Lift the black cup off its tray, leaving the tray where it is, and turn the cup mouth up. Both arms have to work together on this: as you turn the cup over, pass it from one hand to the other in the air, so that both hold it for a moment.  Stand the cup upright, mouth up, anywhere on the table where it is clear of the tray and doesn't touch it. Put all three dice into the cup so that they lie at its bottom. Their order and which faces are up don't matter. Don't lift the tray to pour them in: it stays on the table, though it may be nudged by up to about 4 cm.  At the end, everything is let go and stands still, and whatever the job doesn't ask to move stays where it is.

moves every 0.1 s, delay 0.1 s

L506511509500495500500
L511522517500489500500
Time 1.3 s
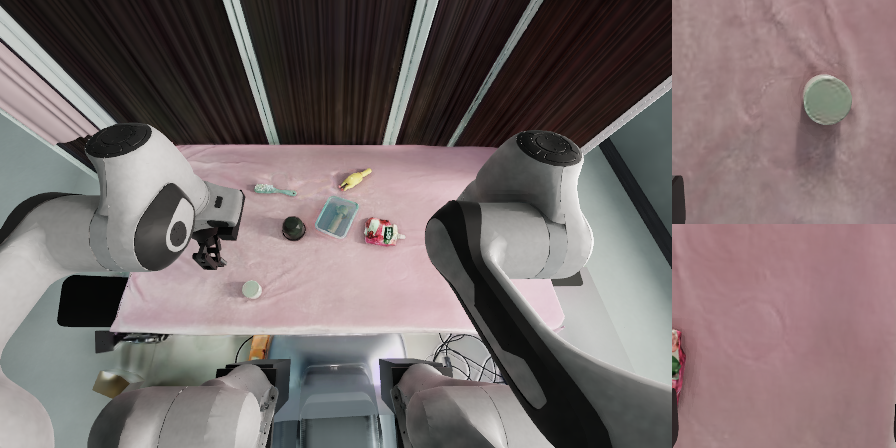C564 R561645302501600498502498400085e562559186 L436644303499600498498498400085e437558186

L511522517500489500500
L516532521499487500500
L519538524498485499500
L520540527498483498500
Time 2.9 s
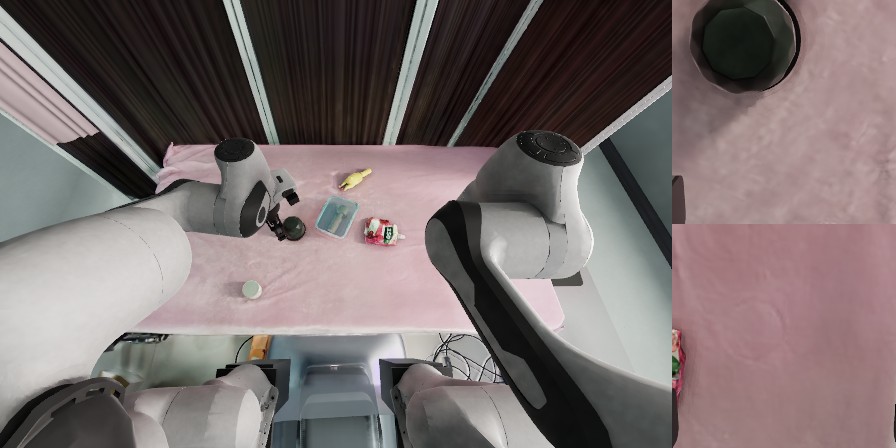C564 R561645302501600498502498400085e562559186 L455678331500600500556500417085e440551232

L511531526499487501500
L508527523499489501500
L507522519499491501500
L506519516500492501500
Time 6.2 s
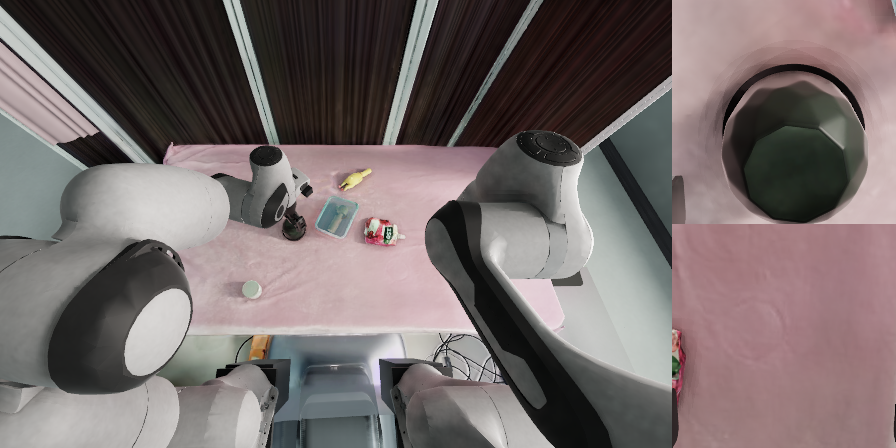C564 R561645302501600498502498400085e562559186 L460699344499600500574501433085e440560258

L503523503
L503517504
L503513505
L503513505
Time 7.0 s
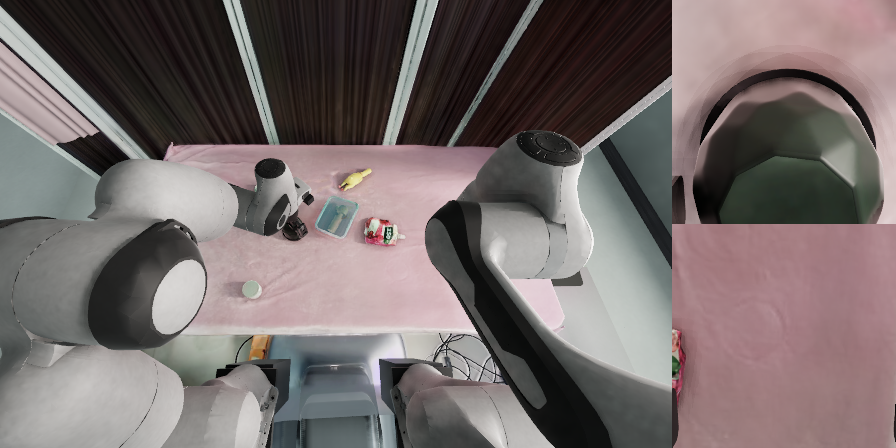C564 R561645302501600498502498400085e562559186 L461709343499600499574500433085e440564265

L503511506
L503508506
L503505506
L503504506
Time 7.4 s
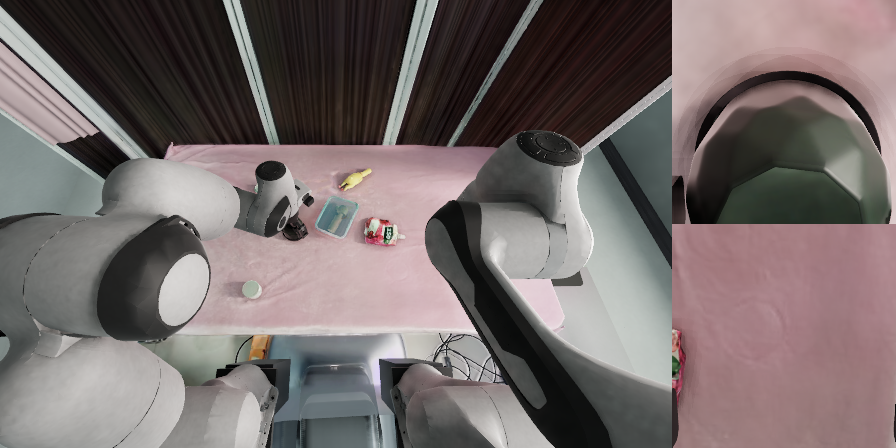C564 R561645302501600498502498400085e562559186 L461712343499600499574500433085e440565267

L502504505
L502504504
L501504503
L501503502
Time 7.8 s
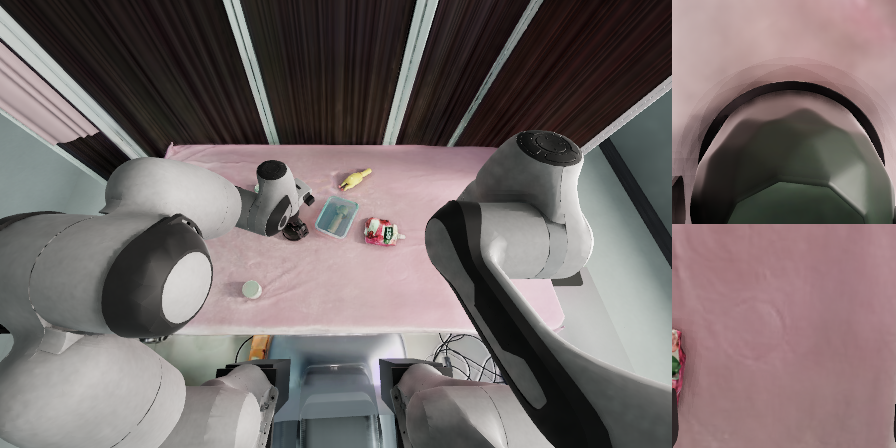C564 R561645302501600498502498400085e562559186 L461712344499600499574500433085e440565268

hold
hold
hold
hold
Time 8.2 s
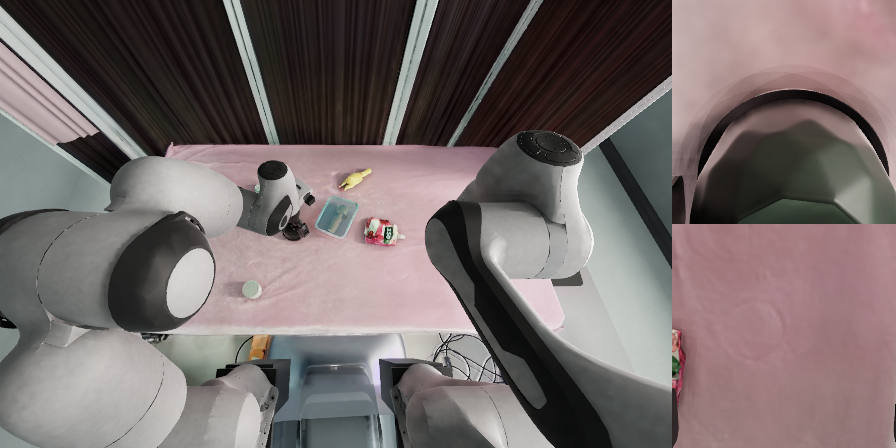C564 R561645302501600498502498400085e562559186 L461713345500600499574500433085e440566269

L500498499
L499499499
L499499499
L499499499
L500499499
L500499499
L500499499500500500460
L500499499500500500460
L500499499500500500460
L500499499500500500460
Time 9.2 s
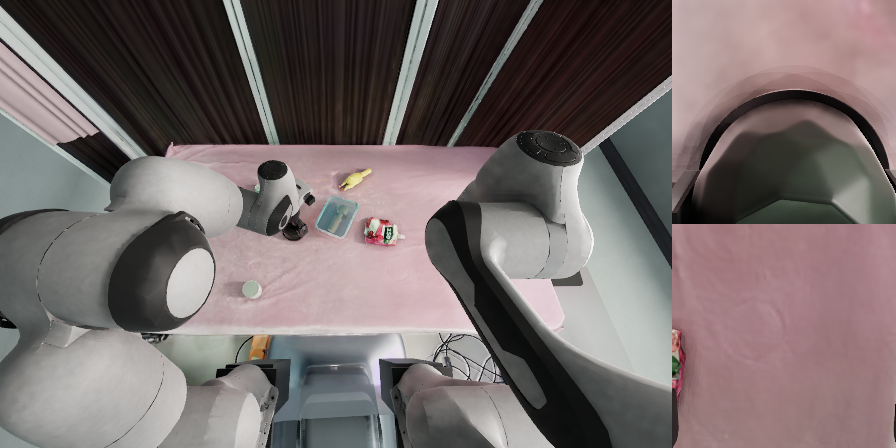C564 R561645302501600498502498400085e562559186 L461713345500600499574500433069e440566269

L500499499500500500460
L500499499500500500460
L500499499
L500499499
L500499499
L500499499
R493502504502498504500 L499490496
R486504508503497508500 L499481494
R474508515505494514500 L499466493
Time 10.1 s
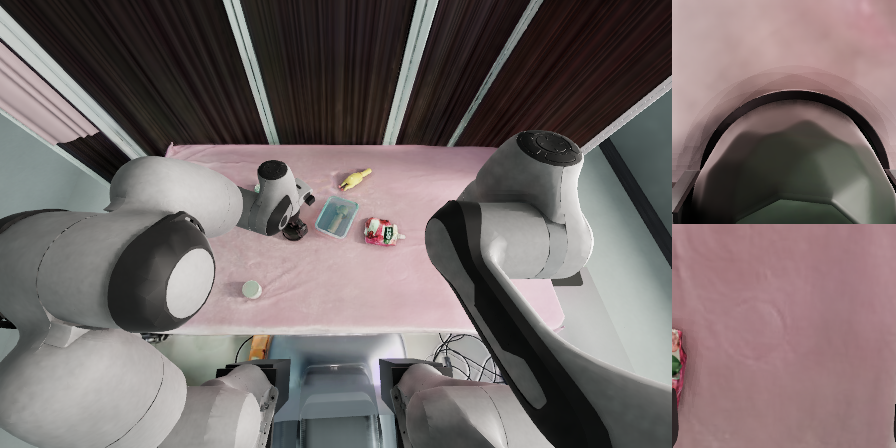C564 R560645303501600499502499400085e563559186 L461712345499600500574500433068e440566268

R465512519507492519500 L499454492
R460516522508490522500 L500453491499500499490
R459519523508490523500 L501457491498500497490
R459520523507490523500 L502467490498501489490
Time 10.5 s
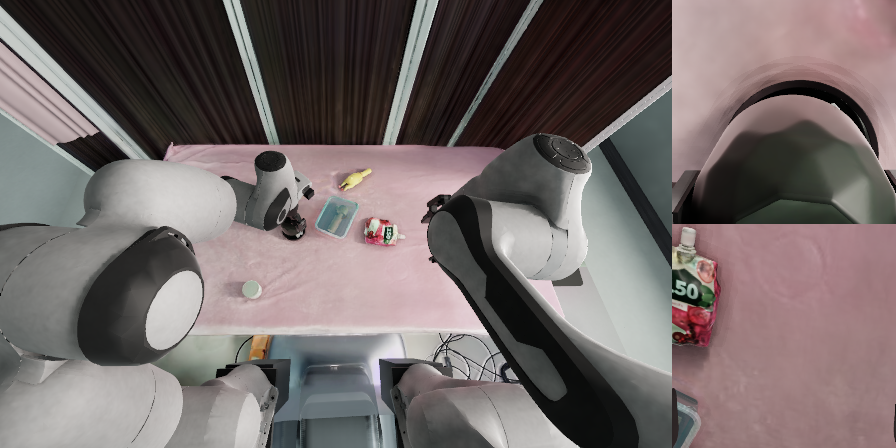C564 R552645308486599505507506400085e565559187 L461704346498600501574502433068e440562262

R459520524507490523500 L502475491498501483490
R459519524507490523500 L501481492498502477490
R460519525508490523500 L499484493499502475490
R460519525508490522500 L501483494500502473490
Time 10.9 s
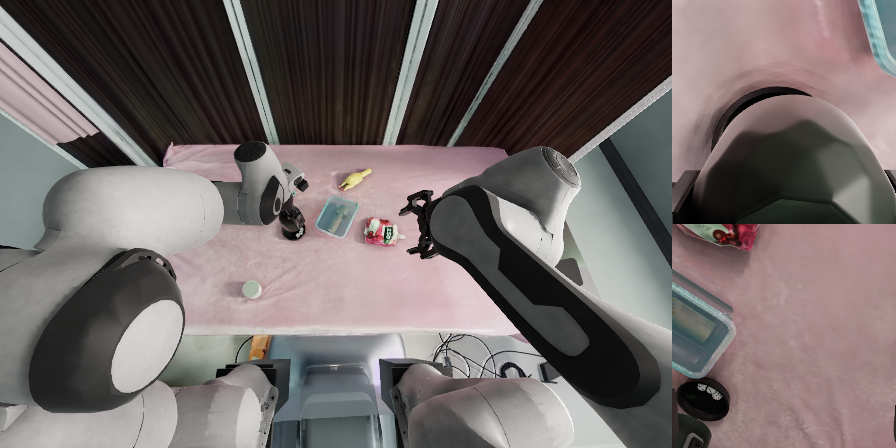C564 R538649315459591511515519403085e573556195 L462694345513599502575491434068e439558255

R461519525508490521500 L504482495500502473490
R461519525508490521500 L507480496501502473490
R461518526508490521500 L509479497501502472490
R462517528508491520500 L510477500502502471490
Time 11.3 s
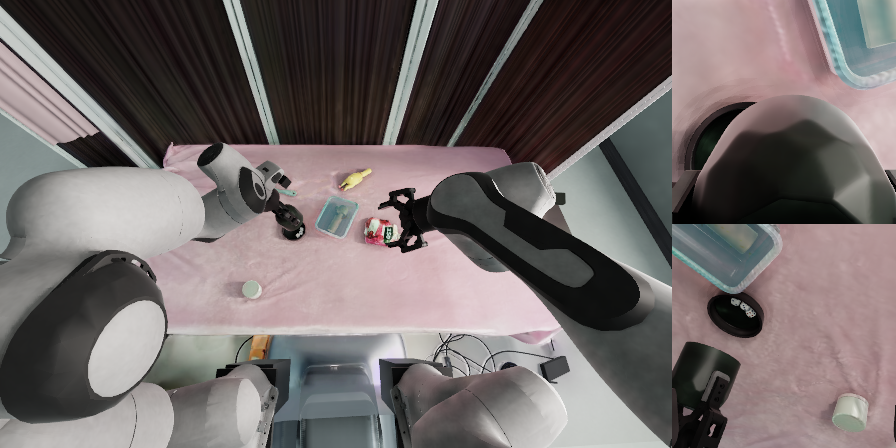C564 R526653320437577513518531407085e578554206 L462690344537593502570473434068e435557253

R463517531508491520500 L511476503502502470490
R463517532509491519500 L511475506503502470490
R463517531508490519500 L511475508504502470490
R463518532509490519500 L511476510504501469490
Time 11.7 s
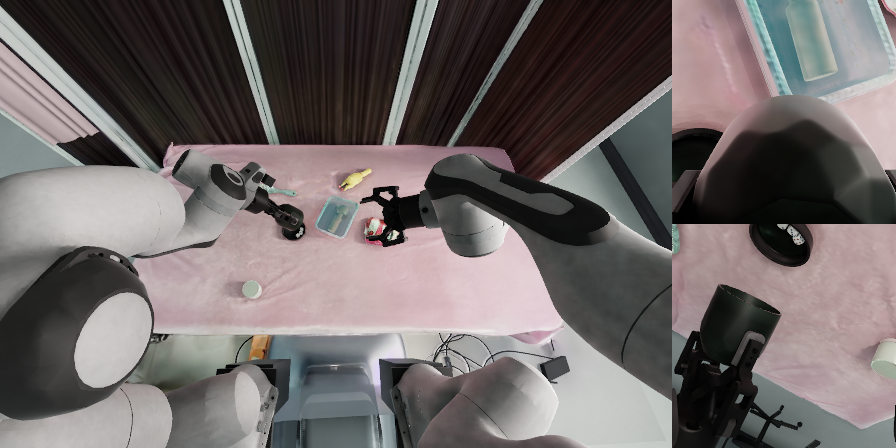C564 R514655326420559513517543411085e576552222 L463685342560580501561456434068e432557252

R463518533509490519500 L511477511504501469490
R463520533509490519500 L510479513504500468490
R463521533509490519500 L509480515505500468490
R462522533509490519500 L508481516505500467490
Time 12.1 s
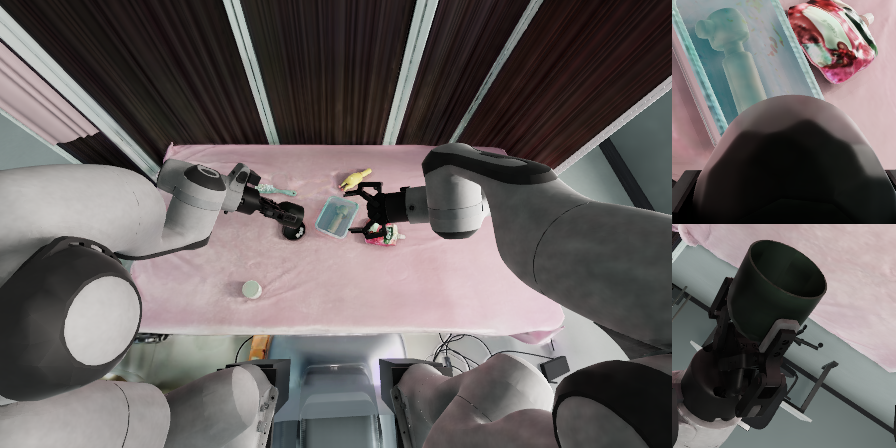C564 R504657332409541510515553416085e565552237 L465679341576565501549444434068e429557253

R463523532509490519500 L507481517505499468490
R475520526507493513500 L505485518505499475490
R478519524506494512500 L504485518506498477490
R480514521506495511500 L505484518506498478490
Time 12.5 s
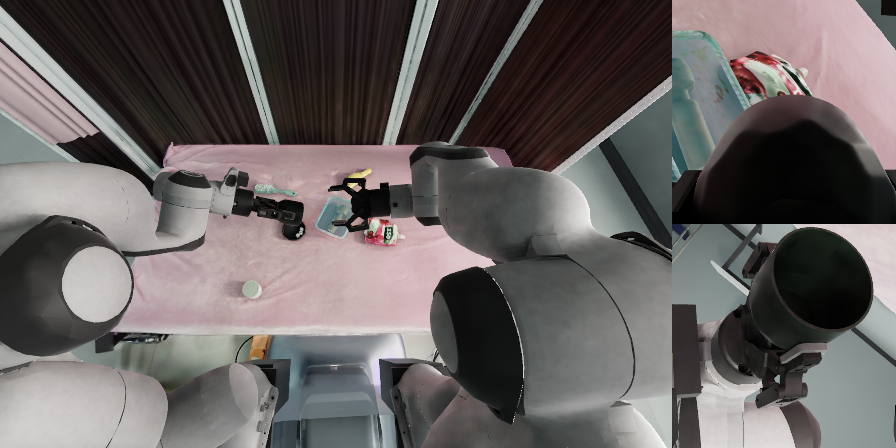C564 R492661339402520503511562422085e547560258 L467675341591543501532433433068e423561258

R480508519506495513500 L505482517506498479490
R484507516505496511500 L503484516506498481490
R487508514505496509500 L502485517506497481490
R489508513504497508500 L502485517506497481490
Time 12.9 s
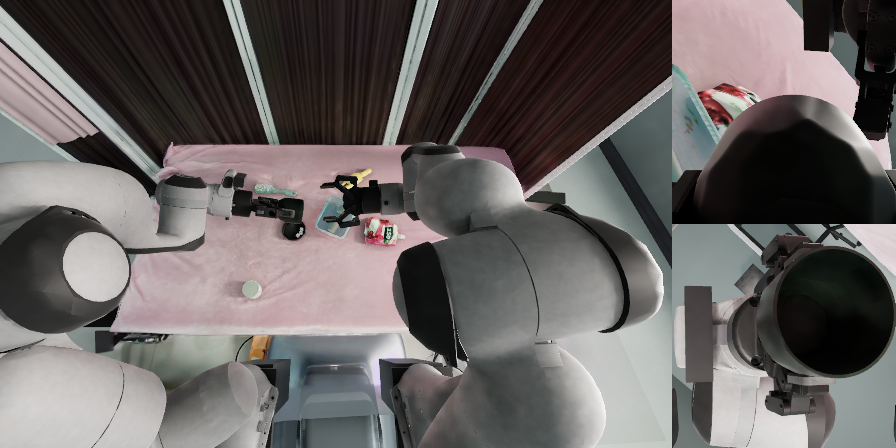C564 R487663343401510499508566425085e541567267 L468673341595530501523429433068e419564262

R490507512504498507500 L501485517506497482490
R491506511503498507500 L501485517506497482490
R492506510503498507500 L500486517506496483490
R495505508502499505500 L500484517506496482490
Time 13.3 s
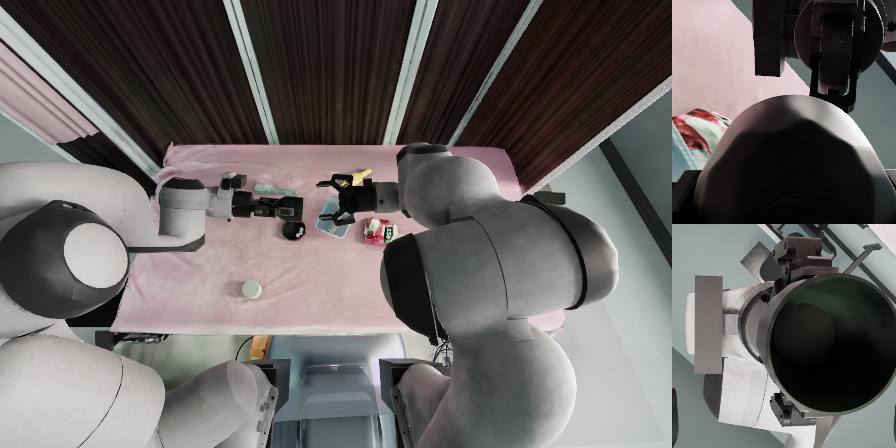C564 R484664345400505496506568427085e539571271 L469671342598519501515427433068e416566264

R497504507502500504500 L500483517506496480490
R499503505502500503500 L499485517507496483490
R499502504502500503500 L499488517507496486490
R500502504501500503500 L498490517506496490490
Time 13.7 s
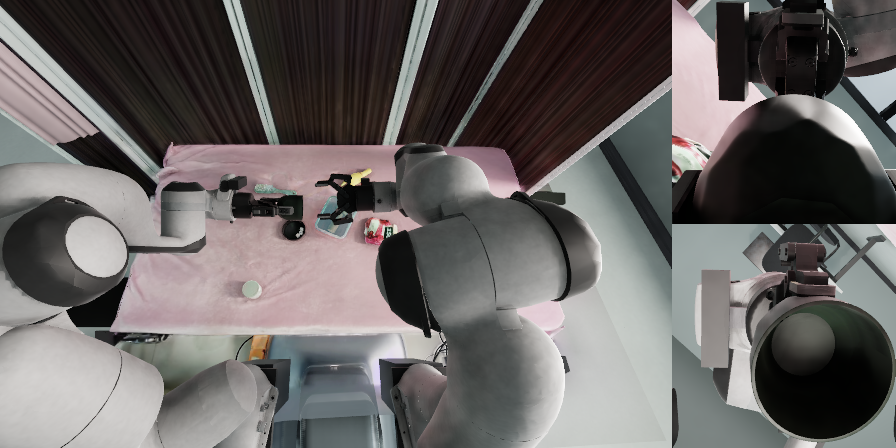C564 R483665345400503495506569428085e538572273 L469669342600509501508426433068e414569267

R500502504 L499489517506496491490
R500503504 L499488516506496492490
R500503503 L499488516506496492490
R499502502 L499492513505497494490
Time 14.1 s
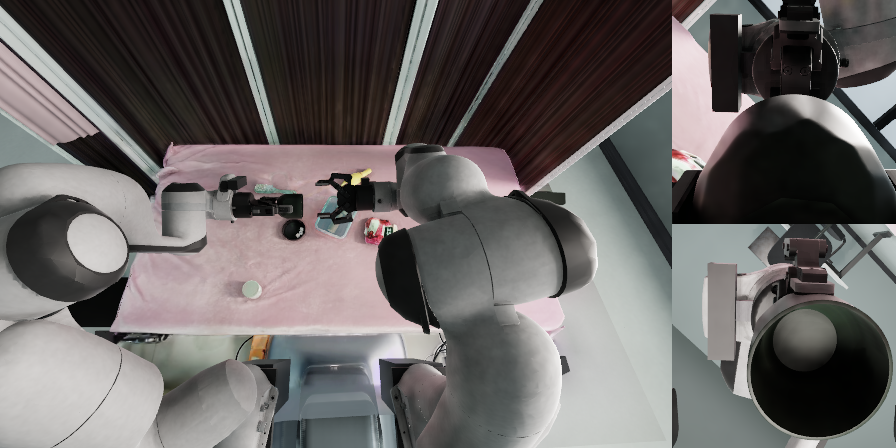C564 R483665346400501495504570428085e538573274 L469668343600505503505427432068e412570268

L499496509503498496490
L500499504502499498490
R500498499
R500498499
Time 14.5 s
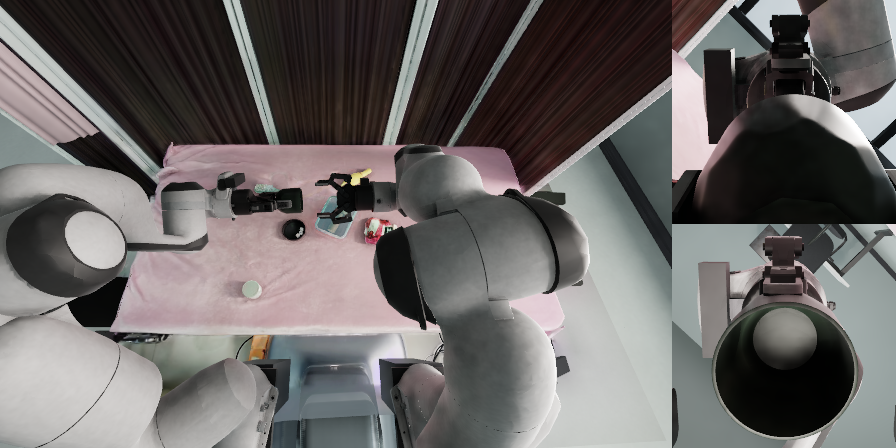C564 R483666347400500495504570428085e538575275 L469666346600500505504430429068e411572269

R500499499
R500499499
R500499499
R500499499
R500499499
R489499499
R479500499
R479500499
R475502499
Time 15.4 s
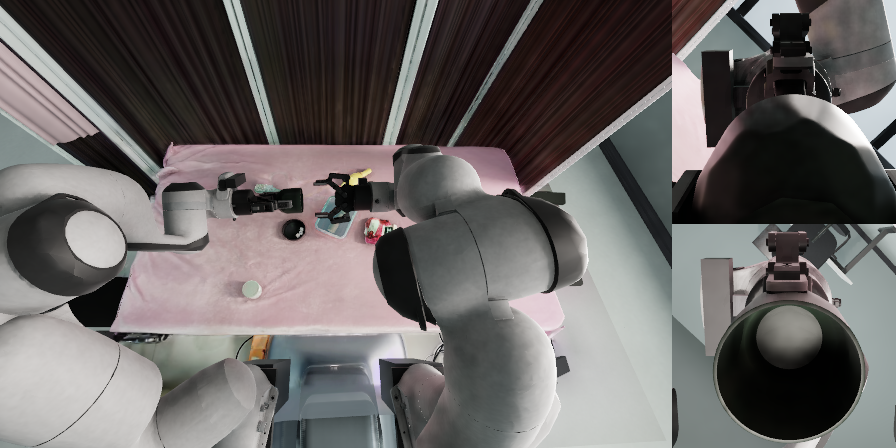C564 R480665347400499495503570428085e537575275 L469666346600500505503430429068e410572269

R476503500
R477503501
R479502502
R485502502500501497500
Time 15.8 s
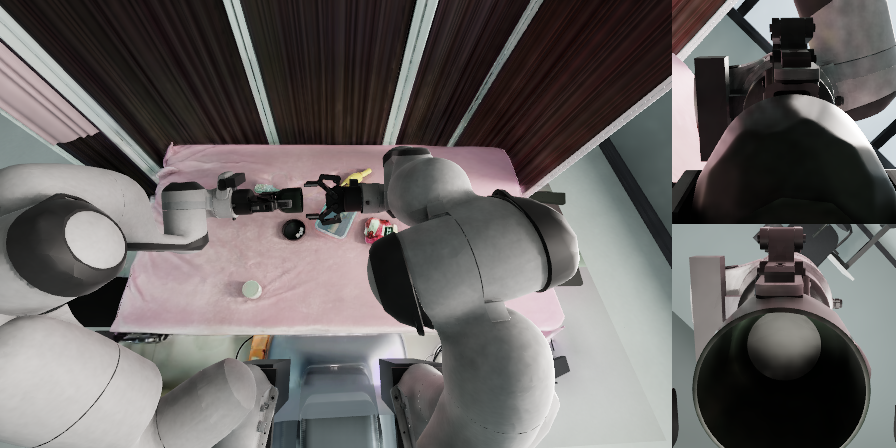C564 R474666346400498494503570428085e536575275 L469666346600500505503430428068e410572269

R487502502500501497500 L500501498
R489501503 L500502498
R489501503 L500502499
R488501502
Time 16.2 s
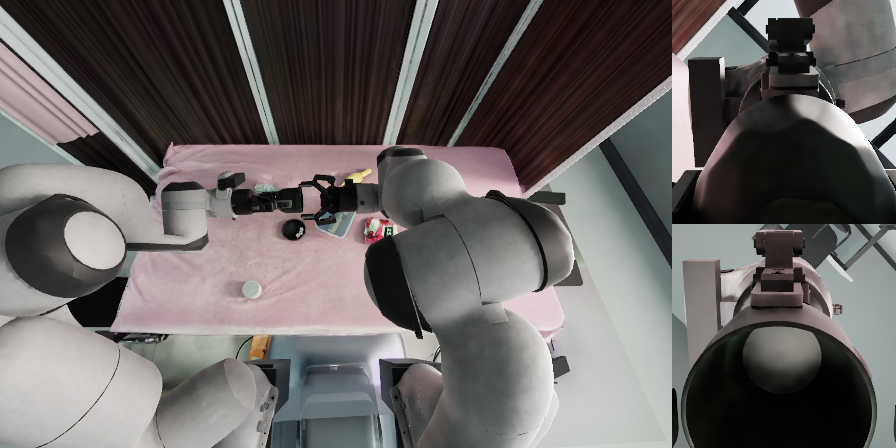C564 R471666345400498494503570429085e535575274 L469666346600500505503430428068e411571269

R487501502
R488501502
R490501502
R493501502
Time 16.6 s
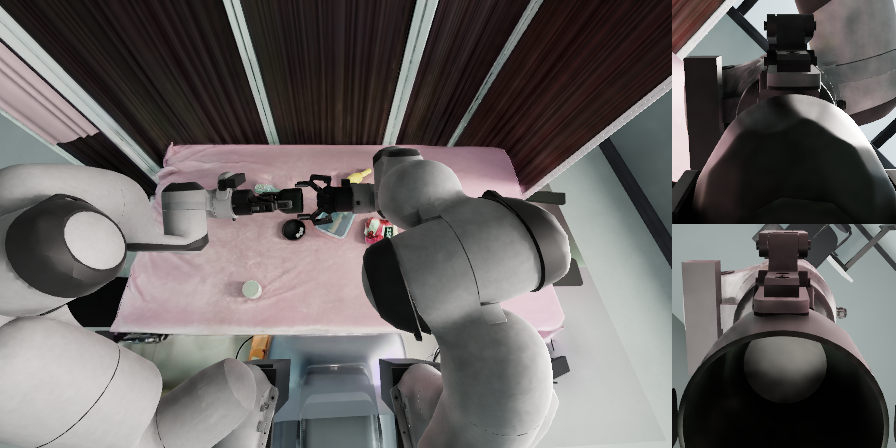C564 R468666345400498494503570429085e534575274 L469666346600500505503430429068e411571269

R496501502
R497501502
R497501502
R497500502
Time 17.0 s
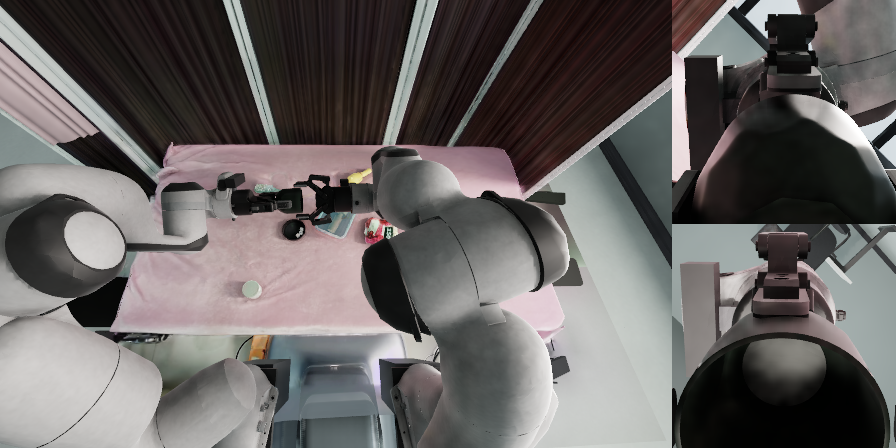C564 R467666346400499495503571429085e534575274 L469666346600500505504430429068e411571269

R497499501
R499499500
hold
hold
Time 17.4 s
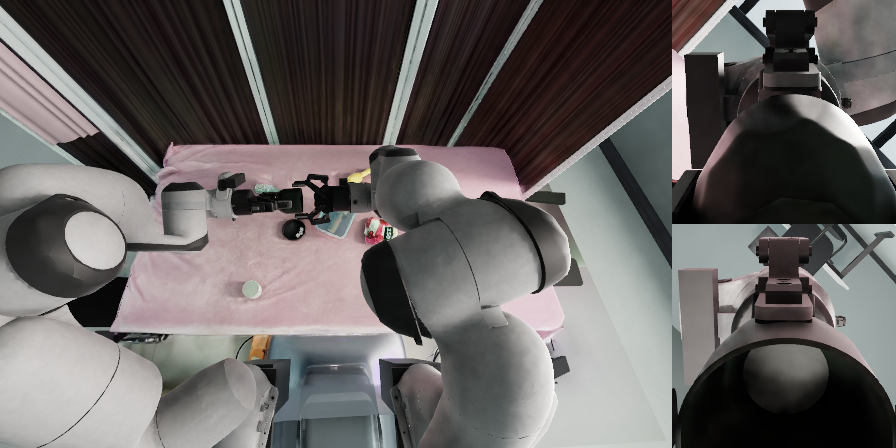C564 R466666346400501495504570429085e534574273 L469666346600501505504430429068e411571269

hold
hold
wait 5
R501500499500500500460
R501500500500500500460
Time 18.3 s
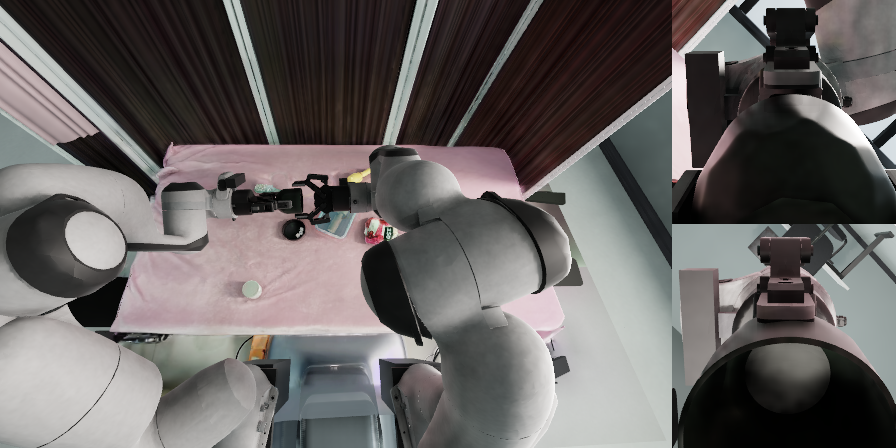C564 R466666346400501495504570429084e534574273 L469666346600501505504430429068e411571269

R501500500500500500460
R501500500500500500460
R501500500500500500460
R501500500500500500460
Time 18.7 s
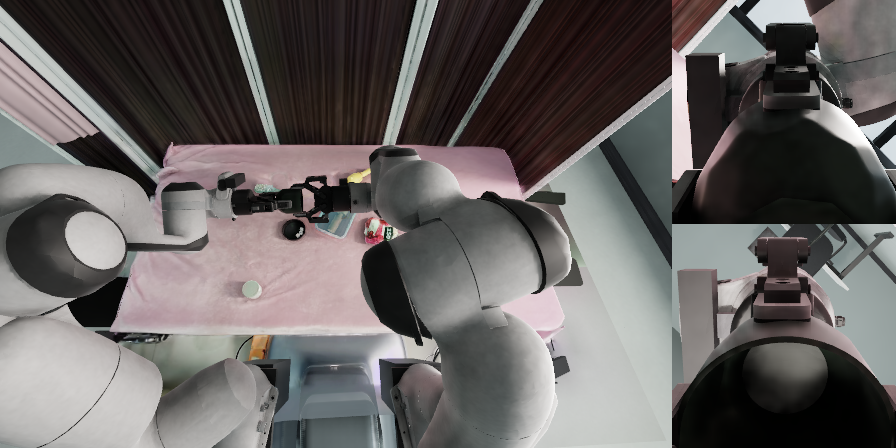C564 R466666346400501495504570428068e534574273 L469666346600501505504430429068e411571269

hold
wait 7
L500500499500500499516
L500500499500500499516
L500500499500500499516
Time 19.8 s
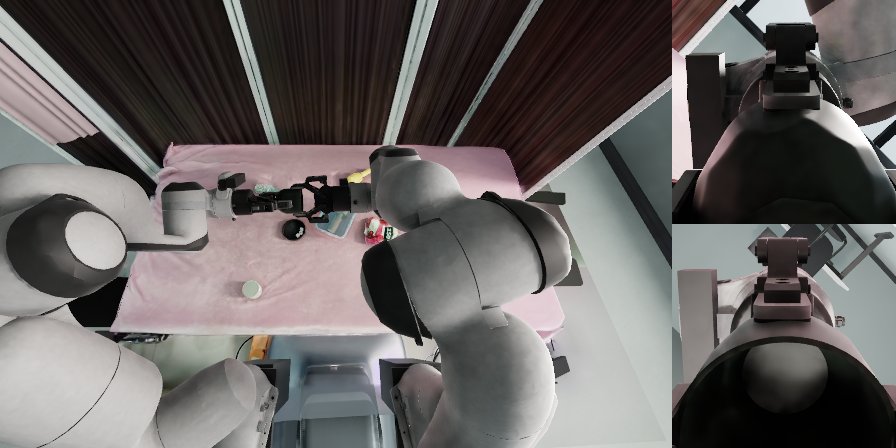C564 R466666346400501495504570428068e534574273 L469666346600501505504430429071e411571269

L500500500500500499512
hold
R497499498
R497499498
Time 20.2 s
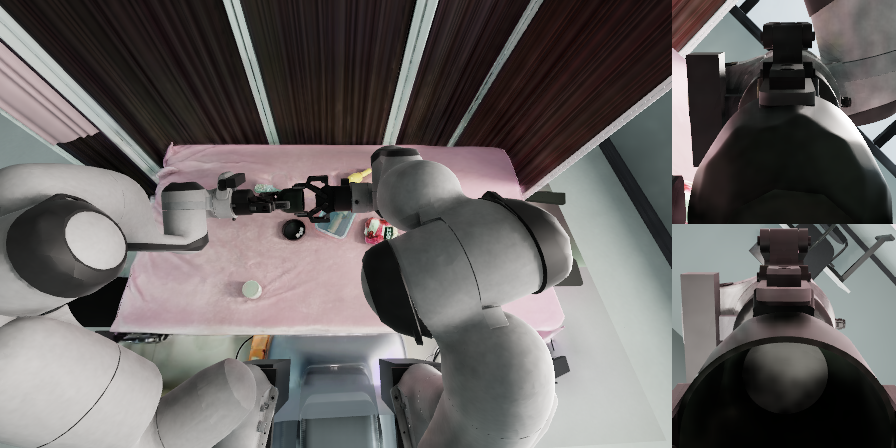C564 R467666346400501496504570428068e534574273 L469666346600501505504430429085e411571269

R497499498
R497499498
R497499498
R497499498
R499499499 L491500499
R501499500 L482500499
R505499500 L467501499
R508499500 L455501499
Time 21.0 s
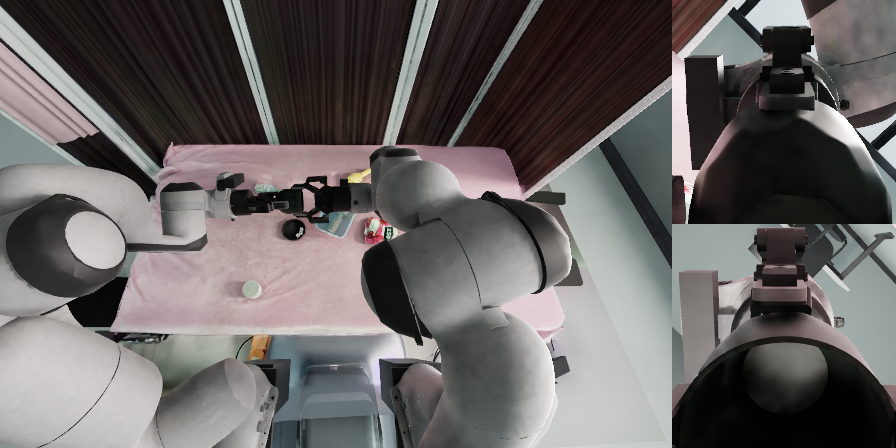C564 R467666346400501496504570428068e534574273 L467666346600500505504430429085e410571269

R510499500 L455501499
R516499501 L453501500
R521499500 L454502500
R522502497501500496490 L454499500
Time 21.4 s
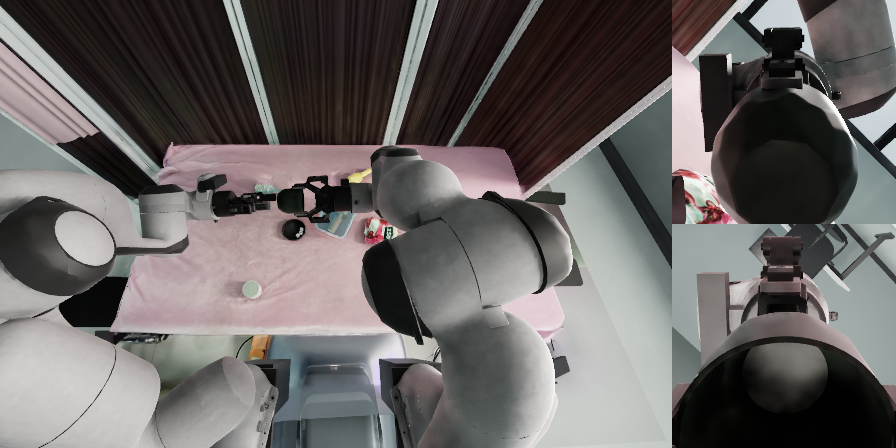C564 R468666346400501496504570428068e534574273 L455665345600500506505430428085e407572267

R521505494501500492490 L452497500
R517506492501500490490 L454495500
R513508490501500485490 L453493500
R509510487501500482490 L453491500
